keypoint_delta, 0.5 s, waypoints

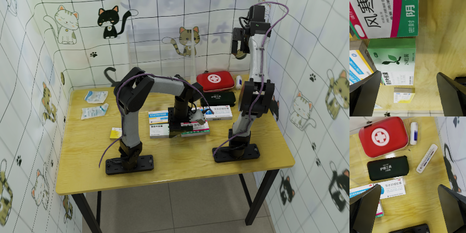R 307 749 1032, 9 71 70, 99 0 -12, 87. L -11 1017 839, -4 100 -2, 6 -2 -100, 82. Camera 1069, 0 74 67, 100 0 0

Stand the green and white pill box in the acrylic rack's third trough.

R500500500 L505495504509503502507498511
